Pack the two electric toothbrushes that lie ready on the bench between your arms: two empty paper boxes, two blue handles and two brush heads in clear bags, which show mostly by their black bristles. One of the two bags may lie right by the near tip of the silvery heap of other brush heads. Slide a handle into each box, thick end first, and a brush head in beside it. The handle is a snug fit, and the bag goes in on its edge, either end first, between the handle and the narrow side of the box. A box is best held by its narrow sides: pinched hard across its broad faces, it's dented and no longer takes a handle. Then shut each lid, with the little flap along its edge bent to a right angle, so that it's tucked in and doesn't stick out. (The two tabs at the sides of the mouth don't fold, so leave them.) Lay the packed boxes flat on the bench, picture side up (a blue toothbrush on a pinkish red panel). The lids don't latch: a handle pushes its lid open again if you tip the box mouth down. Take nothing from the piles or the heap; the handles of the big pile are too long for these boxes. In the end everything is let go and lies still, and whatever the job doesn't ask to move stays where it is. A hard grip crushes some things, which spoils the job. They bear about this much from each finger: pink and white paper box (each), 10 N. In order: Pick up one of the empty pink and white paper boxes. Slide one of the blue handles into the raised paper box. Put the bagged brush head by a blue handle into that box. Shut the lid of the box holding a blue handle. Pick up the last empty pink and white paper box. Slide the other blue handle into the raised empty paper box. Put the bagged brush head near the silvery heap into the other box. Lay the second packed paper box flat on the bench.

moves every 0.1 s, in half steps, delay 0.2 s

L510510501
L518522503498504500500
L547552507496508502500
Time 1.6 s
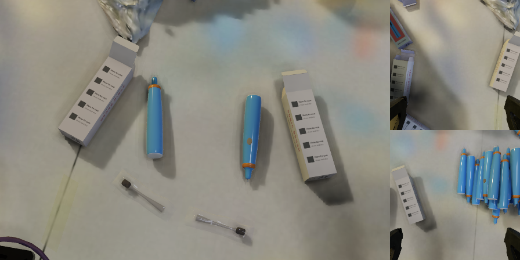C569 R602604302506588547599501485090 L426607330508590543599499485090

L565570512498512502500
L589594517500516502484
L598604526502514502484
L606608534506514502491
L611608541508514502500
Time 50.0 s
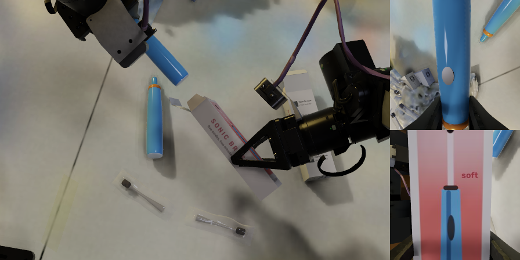C569 R527648295412543479535588532049 L487637344540589522428546448022

L507508484
L505506484
L505504484502498504490
L503502484502498504490
L501502486504496504490
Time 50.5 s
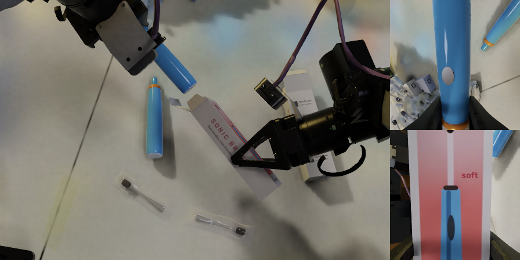C569 R527648295412543479535588532049 L491638342541589521427545448022

L501500486504496504490
L503500486504496504490
L503500486
L503502486
L501504486502494502490
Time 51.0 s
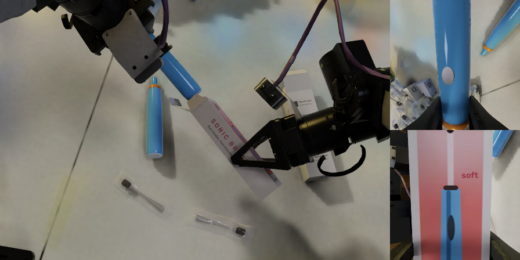C569 R527648295412543479535588532049 L493639339540589521426545449022

L501502488502494502490
L503500486
L505500486
L503500486
L501502486
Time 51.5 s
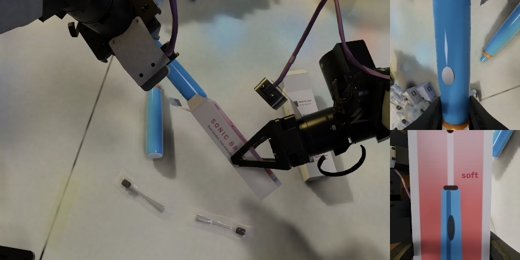C569 R527648295412543479535588532049 L495639337540589521427545449022

L503502486
L505502486
L507500486
L503500488
L500498492504496502490
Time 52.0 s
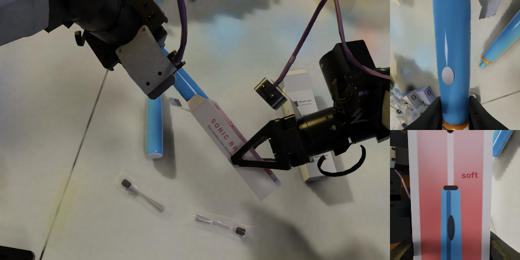C569 R527648295412543479535588532049 L497640335539590521426544449022

L498498494
L494496498
L494498498504496502490
L494498498
L494498498
L494496498
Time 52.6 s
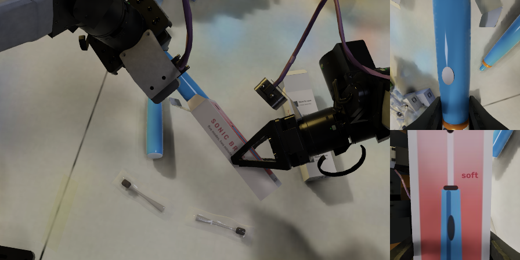C569 R527648295412543479535588532049 L498641334539590521426544449022

L496498498
hold
hold
hold
hold
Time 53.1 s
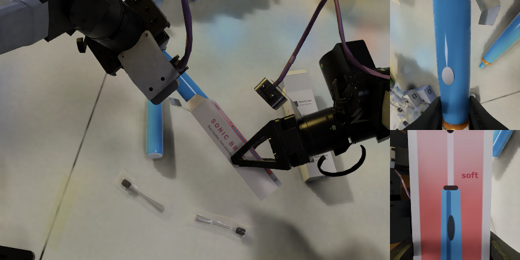C569 R527648295412543479535588532049 L497640333538589523427545449022

L506506496496502496490
L510512493492504494490
L519518489487508491490
L527524484483510489490
L533528478481512487490
L537532476481512487490
L538532474481512487490
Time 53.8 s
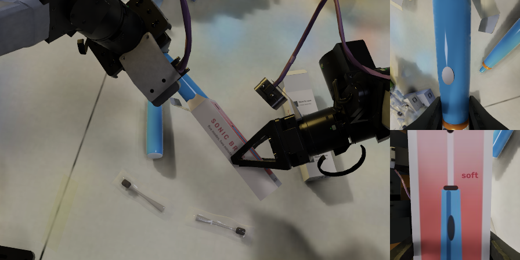C569 R527648295412543479535588532049 L498641332541589521427546449022

L540532470481512489490
L542528465481510489490
L544526461481510489490
L536520468483508491490
L529520474486506495490
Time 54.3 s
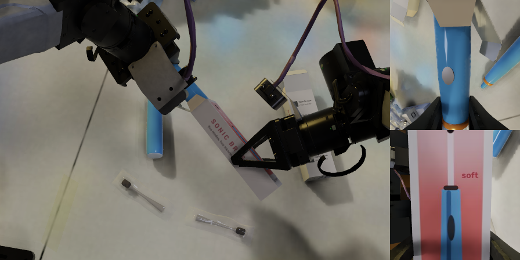C569 R527648295412543479536588532049 L503644329546588514427546449022

L523520481488504497490
L525520478490504497490
L523518481490504497490
L521518483490502497490
L519518483490502497490
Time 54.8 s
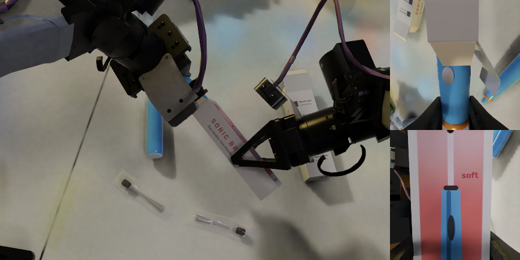C569 R527648295412543479535588532049 L507644325548587510427546450022

L519518483490502497490
L515516487492502496490
L511516491492502496490
L510514493492502496490
L510512493492502496490
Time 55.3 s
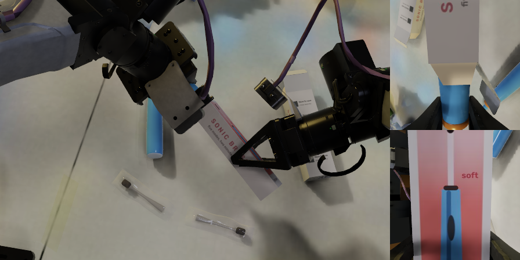C569 R527648295412543479535588532049 L509645322548587509427546449022

L510512493492502498490
L510512493492502498490
L508512496492502498490
L506508496494502498490
L504504498
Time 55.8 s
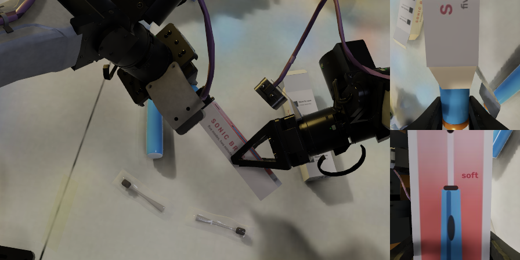C569 R527648295412543479535588532049 L509646322549587508427546449022

hold
hold
hold
hold
hold
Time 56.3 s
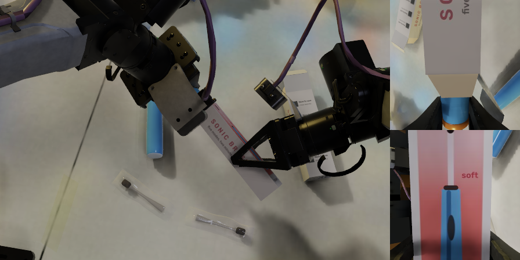C569 R527648295412543479535588532049 L510647321550587506428545448022

hold
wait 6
L500500502502500500515
L500500502502500500515
L500500500502500500513
L498500502
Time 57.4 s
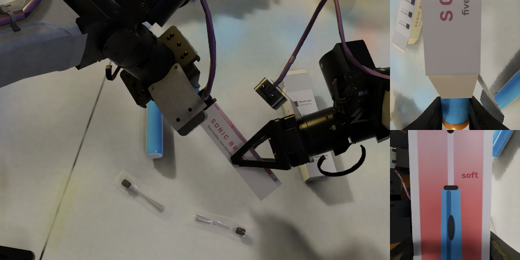C569 R527648295412543479535588532049 L510647321550587505427545448029

hold
hold
L494494502
L490488503
L470464504
L452442505
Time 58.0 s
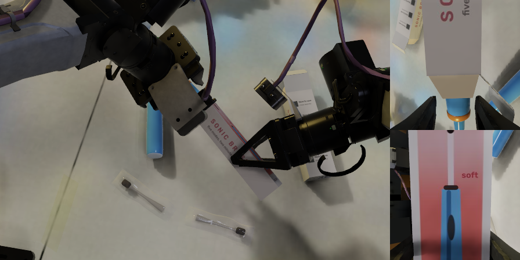C569 R527648295412543479535588532049 L510647321550587505427545449035

L431442490500504502500
L422452469500508502500
R504502496510498503500 L415506425489506511518
R509504489523498509500 L407558391479502519518
R513506485549496513500 L416600367456482531510
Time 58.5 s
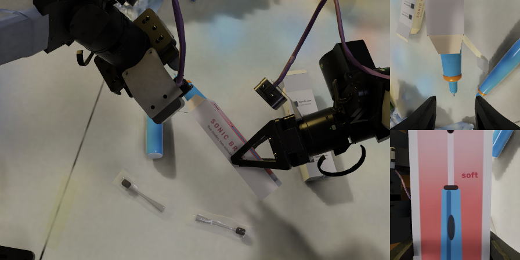C569 R527648295412543479535588532049 L501640322549587507427546449040

R515502483573492518500 L432608362442462536500
R510492499601490520500 L463588382440452532500
R505488514617488521500 L476572403444444529500
R499488522619488519500 L486546441457452523500
R498488530615488517500 L491534456467464516500
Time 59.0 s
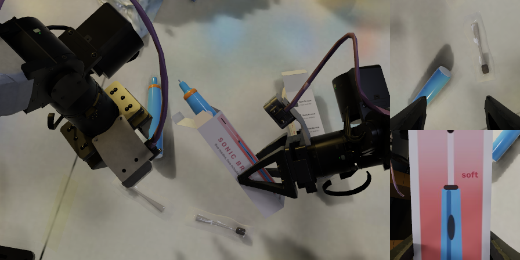C569 R530650290410542489529576559049 L488656299534593488429517432053

R496484534593490514500 L492518472479476509500
R496482532575492510500 L493512478484486507500
R497480524551496507500 L493508480488492505500
R499482514534496506500 L493508482490496505500
R500488508520498505500 L493508482492498504500
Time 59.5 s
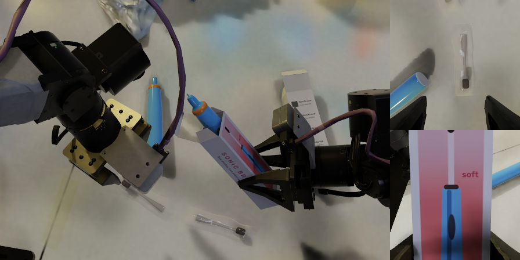C569 R530651292407537505520538591049 L487660295531593481441503419053

R500490504514498503500 L493508482492498504500
R500492502510500503500 L493508484492498504500
R500494500508500502500 L493508488494498502500
R502494500506500502500 L496504494
R500494502 L496502496
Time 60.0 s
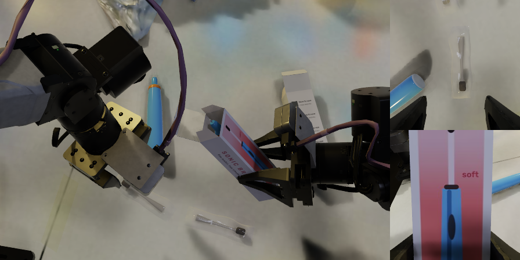C569 R529650294407535507518529594049 L487661294530593479442501418053

hold
hold
hold
hold
hold
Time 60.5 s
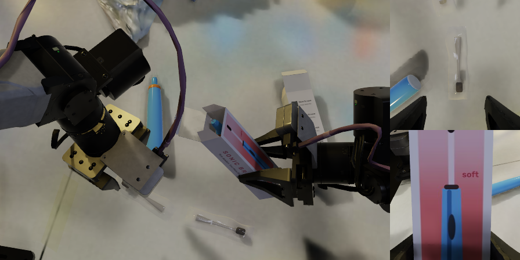C569 R529649294406534508518527595049 L487661293530593478442499418053

L500508500
L500518500
L500542498
L504558500502498500500
L508554504
L515546509506498496500
L517536513508498494500
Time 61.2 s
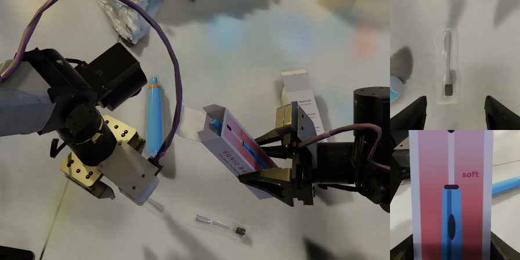C569 R529649294406534508518527595049 L484668290527593475443495418053

L515534511508498494500
L515530509508498494500
L515524509506498496500
L515520511506500496500
L513518511506500496500
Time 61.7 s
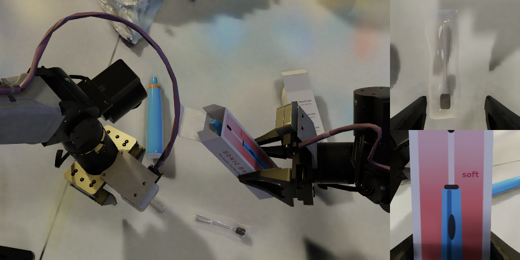C569 R529649294406534508518527595049 L485675290528593476444495417053

L510518507506500496500
L508520506
L508516508
L508510508
L508506508
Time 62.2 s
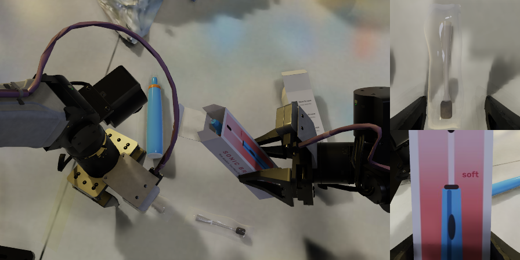C569 R529649294406534508518526595049 L485679290529593477444497417053

L506506506
L504506504
L504506504
L502506504
L500506502
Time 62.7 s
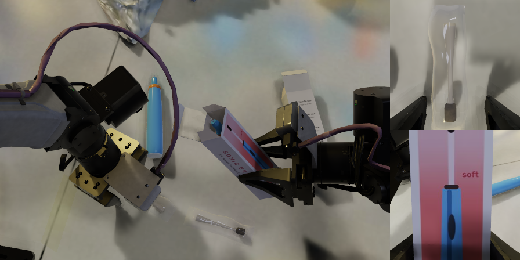C569 R529649294406534508518527595049 L486679291530593478444499417053

L498506502
L496504500
L496504500
L496504500
L496504500500500504460
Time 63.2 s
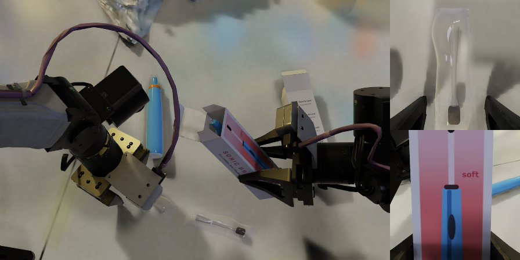C569 R529649294407534508518527595049 L487679291532592478444500417053

L496504500500500504460
L494504500500500504475
L492504500500500506492
L492504498500498506493
L492504498500498506493
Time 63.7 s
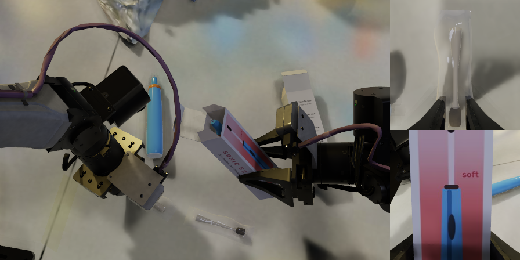C569 R529649294407534508518527595049 L488679291533592479444501417018

L492504500
L492504500
L492504498
L492504500
L492504500
L492504500
L492504500
L492504500
L490494501
L492482500
R500502500498498498500 L490452501502502504490
R502502500498494498500 L490420501504504504490
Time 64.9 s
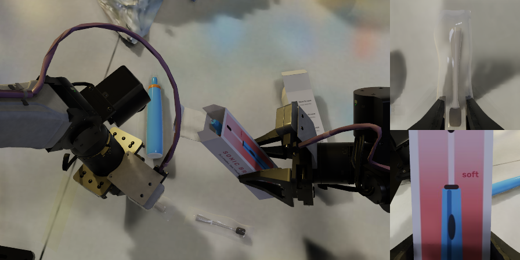C569 R529649294407534508518527595049 L488679291532592479445500417018

R496506500494484494500 L492384506514516497490
R488506505493476490500 L497362510525528488490
R454502495496468496500 L487346509539542484490
R420500477498464504500 L474338506551554483490
R422500469500472508500 L469326512563554482490
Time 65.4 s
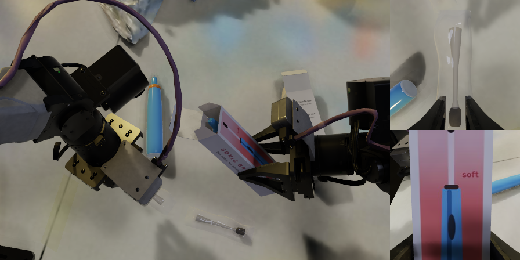C569 R528649296407538502514529595049 L487664292533593483440507421017

R441496484505484510500 L467320520573552482490
R468490504505496510500 L468318528583542483490
R482494507502500508500 L468320534587532487490
R488498503 L476346534586518493490
R492500498 L484370533580508497490
